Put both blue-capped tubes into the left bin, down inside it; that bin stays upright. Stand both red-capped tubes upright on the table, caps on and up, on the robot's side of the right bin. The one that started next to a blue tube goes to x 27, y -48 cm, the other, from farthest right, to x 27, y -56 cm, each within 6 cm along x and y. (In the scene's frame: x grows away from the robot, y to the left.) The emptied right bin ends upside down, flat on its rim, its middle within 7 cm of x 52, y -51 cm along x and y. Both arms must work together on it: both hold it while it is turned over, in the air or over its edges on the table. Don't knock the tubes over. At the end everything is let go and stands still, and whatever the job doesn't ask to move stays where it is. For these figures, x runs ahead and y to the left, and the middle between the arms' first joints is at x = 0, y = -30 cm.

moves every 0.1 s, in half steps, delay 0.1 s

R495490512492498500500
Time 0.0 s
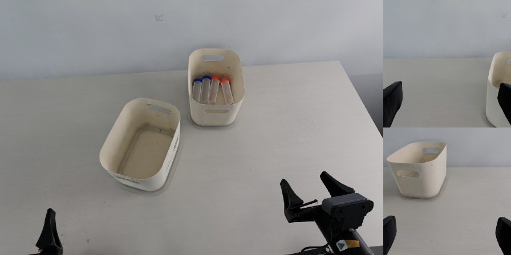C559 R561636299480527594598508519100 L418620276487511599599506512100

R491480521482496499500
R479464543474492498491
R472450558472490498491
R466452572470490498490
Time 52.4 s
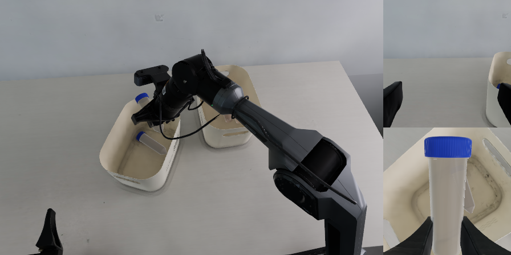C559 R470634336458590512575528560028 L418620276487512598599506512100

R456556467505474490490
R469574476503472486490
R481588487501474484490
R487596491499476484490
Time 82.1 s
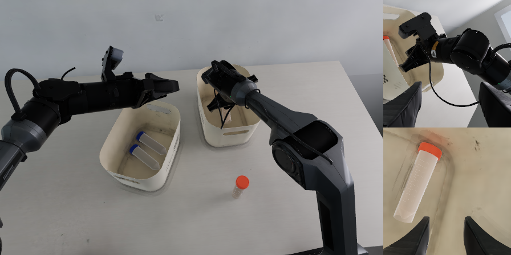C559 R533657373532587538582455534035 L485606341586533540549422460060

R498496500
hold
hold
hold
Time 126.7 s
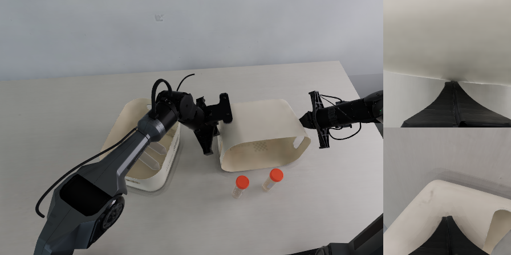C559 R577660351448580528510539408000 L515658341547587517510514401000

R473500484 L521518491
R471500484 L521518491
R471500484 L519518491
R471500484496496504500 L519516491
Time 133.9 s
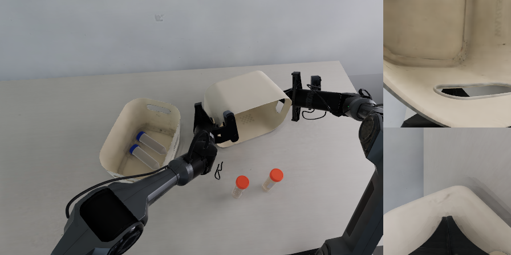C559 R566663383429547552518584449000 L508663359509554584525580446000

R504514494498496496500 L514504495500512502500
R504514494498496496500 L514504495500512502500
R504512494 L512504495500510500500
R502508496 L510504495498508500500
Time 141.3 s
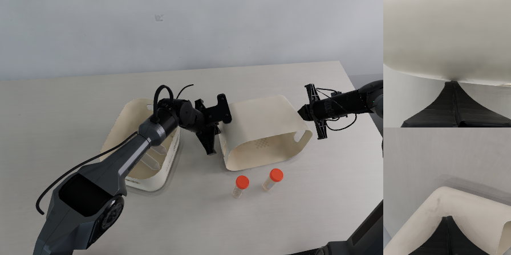C559 R577662358447580527518542411000 L517662345550583524519516403000

R474500492 L522506497
R473500490500496504500 L524506495
R472502492498494506500 L524504495
R472502492498494506500 L524504495
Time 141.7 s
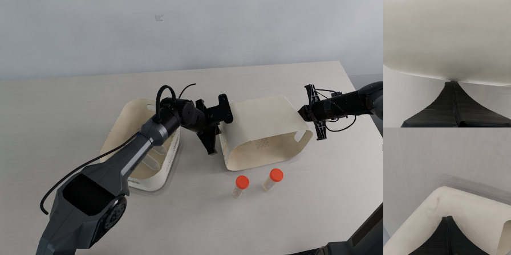C559 R577661358449581529517543411000 L516662345548584524520516403000

R472502492498494506500 L524502493
R472502492498492506500 L524502493
R472502492496492506500 L524502493
R475502490496494506500 L524502495
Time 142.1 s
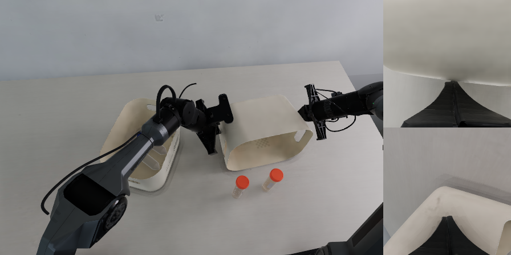C559 R577661358449581529517543412000 L516662345548585524520516403000

R475502490496494506500 L522502495
R476502493496494506500 L522500493
R477502491496494504500 L522498493
R479502491496494504500 L522498493
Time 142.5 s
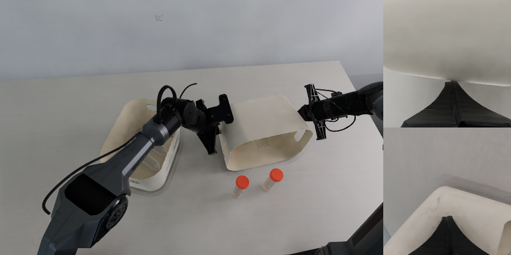C559 R577661359449580530517544412000 L516663345547585524520516403000

R479502491496494504500 L522498493
R481502491496494504500 L522498493
R479502491496494504500 L522498493
R479502491496494504500 L522498493
R481502491496494504500 L522498493
R479502491496494504500 L522498495
R479502491496494504500 L522498493
R481502491496494504500 L522498493
R481502491496494504500 L522498493
R473502488496494504500 L531496492
R465500484496494504500 L539494490
R463490486498494504500 L539480492504500498500
R459480487500494506500 L540466494506500496500
R454470499504490508500 L538448504512500497500
R451460511509490511500 L533432514520498495500
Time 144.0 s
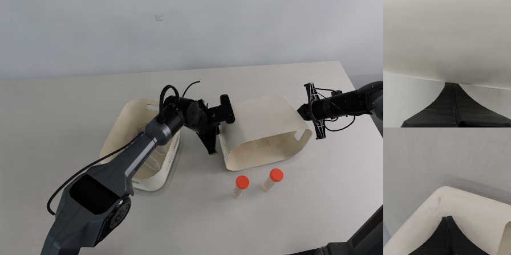C559 R576659359450580532518546413000 L516664345542588523520516403000

R444452529519486513500 L528418530530496496500
R441446543527484514500 L523406543540494494500
R438448556533480514500 L519398557548492495500
R438454562537480516500 L516392567554492495500
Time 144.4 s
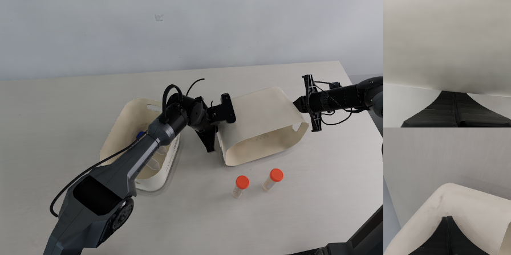C559 R571652366446573541519558421000 L512661349534588533520527406000

R438464566537480516500 L516394571556490495500
R438472566537480516500 L514398569556492497500
R438474568537480516500 L516402569558492498500
R438476568539480516500 L516402569558494500500
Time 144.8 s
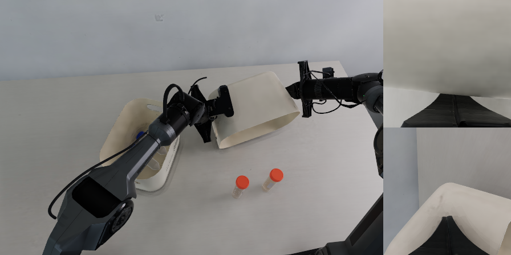C559 R566648379438559552518575437000 L507656360523582553522548415000

R438478566539480516500 L518406567558496501500
R436480566539480516500 L518414565558496501500
R438480564539480516500 L518422563556498503500
R440476563539480516500 L520426561554500503500
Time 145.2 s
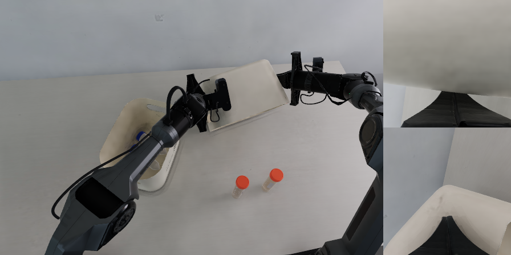C559 R560647392432543560515588454000 L502651371511569571522568430000

R443476553535480516500 L525432552548502503500
R447476543531482514500 L530436542542504501500
R458482526521484509500 L536442528534508498500
R467486514516486505500 L543448517526510494500
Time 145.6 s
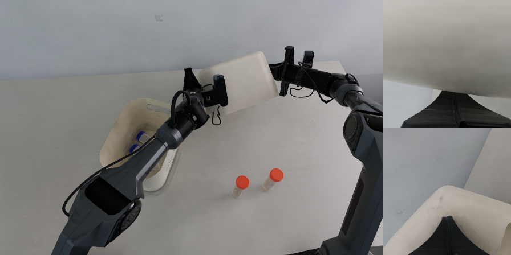C559 R556646401427528563510595469000 L499649378503557582520580444000

R472492502510486503500 L548456507521512491500
R474496496508486500500 L548462503517514491500
R476502493506488500500 L544472501515516491500
R479506491506488500500 L542482497514516493500
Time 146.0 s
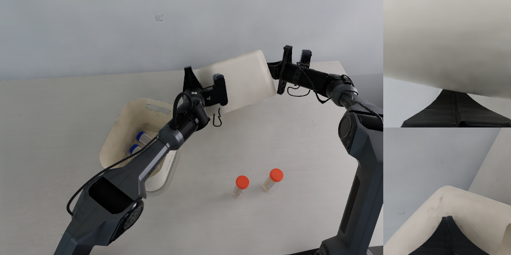C559 R556648403427526563509595471000 L499649380502554584520582446000

R481508491506488500500 L542488495514516493500
R481510489504488500500 L540486494513514491500
R481512489504488498500 L539490492510514493500
R481516489502488498500 L539494490508514494500
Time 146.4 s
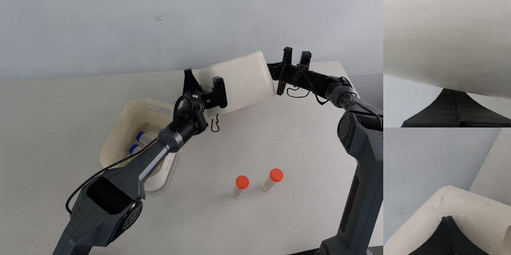C559 R556649403426524563508596473000 L499650380503551586521584449000

R481518487502488496500 L537498490506514496500
R483520485500488496500 L537502486504514496500
R485524481500490496500 L537506482504514496500
R485522481500490496500 L537504482502512496500
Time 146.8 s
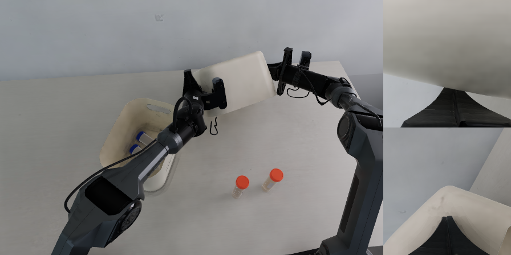C559 R556649403426523563508596475000 L499651379504550587521584451000

R485524483498490496500 L537500486502512496500
R485520485498490496500 L537494488502512498500
R485520485498490496500 L537494490502512498500
R485520485496490498500 L537494490502512498500
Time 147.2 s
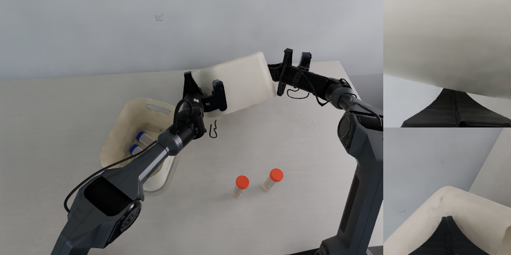C559 R557649402426523563508596475000 L499652379504550587521584450000

R483520485496490496500 L535494490504512498500
R485518487498492498500 L535494490504512496500
R485516489498492498500 L535494490502512496500
R485516489498492498500 L535494490502512496500
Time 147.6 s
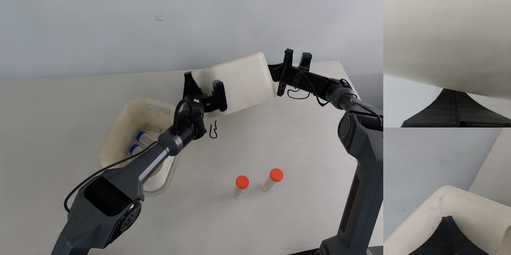C559 R557649402425522563508597475000 L499652379504549587521585451000

R485516489496492498500 L533496492502512498500
R483514491498492498500 L531496492502510498500
R483514491498492498500 L531496492502510496500
R483514491498492498500 L531496492502510496500
R483514491498494496500 L531496492502510496500
R483514491498494496500 L531496490502510496500
R483514491498492496500 L531496492502510496500
R483514491496494498500 L531496492502510498500
R483514491496494498500 L531496492502510498500
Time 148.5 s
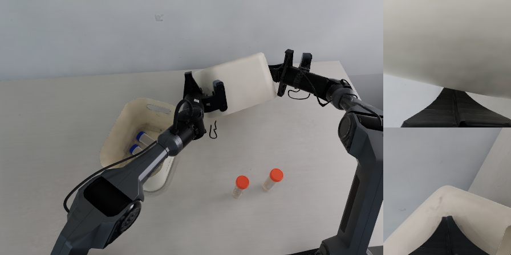C559 R557649402425522562508597475000 L500652379505549587521585451000

R483514491496494498500 L531496492502510498500
R485514485496494498500 L531502490502510498500
R485514479496494498500 L529508490502510498500
R490516473496492496500 L531512482500510496500
R492514469498492496500 L534514474500510496500
R494510464498492496500 L536514464500510496500
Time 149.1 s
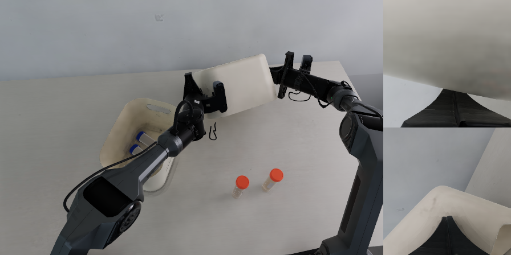C559 R558651400425523562508596474000 L500652378505549587521585451000

R497512458496494496500 L538516460500510498500
R499510452494494496500 L541516452500510498500
R501510446492494494500 L543518449498510498500
R501512442488494493500 L543520445498510496500
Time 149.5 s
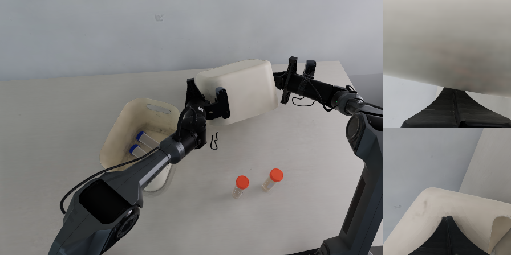C559 R560652394426526562509595471000 L502653372506549587521585451000

R502512440487492491500 L543522445498510496500
R500514440487492489500 L541522446498510496500
R498516442485492489500 L539520450498508496500
R497516446483492491500 L534508460500508494500
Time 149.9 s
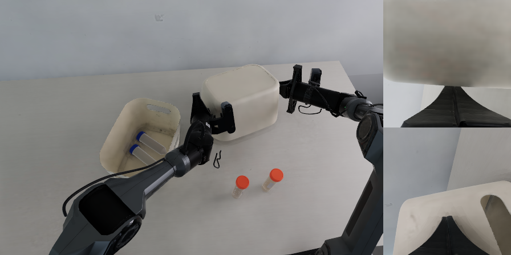C559 R563656386427534560513592463000 L506662362508553585520582447000

R497514454483494491500 L530488474504506492500
R492508463486494493500 L525484481504508494500
R490508469488494495500 L525488485504508496500
R488508473490492495500 L525490485504508496500
